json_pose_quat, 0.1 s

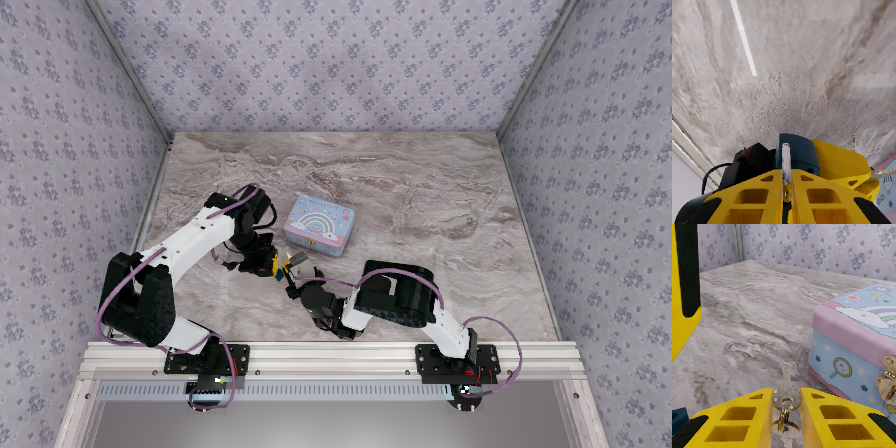R 234 107 66, 86 50 -13, 50 -86 3, 13. L 195 151 100, -17 -33 -93, 98 -13 -14, 4. Camera -164 -8 945, 50 0 -86, 0 -100 0
{"right": {"position": [0.234, 0.107, 0.066], "rotation": [0.161, -0.722, -0.206, -0.641], "gripper": 0.013}, "left": {"position": [0.195, 0.151, 0.100], "rotation": [0.065, 0.731, 0.656, -0.177], "gripper": 0.004}}

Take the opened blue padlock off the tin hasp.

{"right": {"position": [0.231, 0.110, 0.067], "rotation": [0.173, -0.719, -0.214, -0.639], "gripper": 0.000}, "left": {"position": [0.208, 0.149, 0.101], "rotation": [0.077, 0.705, 0.690, -0.143], "gripper": 0.000}}
